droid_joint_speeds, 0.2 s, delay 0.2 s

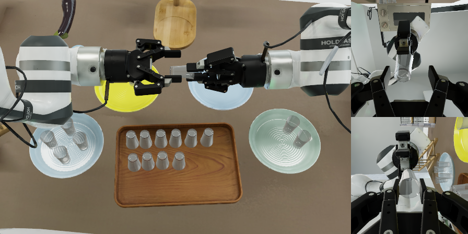R joints 26 15 -12 -127 98 95 -51, 469 -18 190, -9 100 -2, -3 -2 -100, 33. L joints -28 9 6 -134 -110 102 -33, 478 11 199, 8 -100 1, 100 8 2, 67. Camera -16 3 850, 49 1 -87, 6 -100 2

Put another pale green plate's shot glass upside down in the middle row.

[0.01, 0.00, -0.02, 0.00, -0.01, -0.01, 0.00, 1.00, 0.04, 0.00, -0.03, 0.00, 0.01, 0.00, 0.00, 0.23]
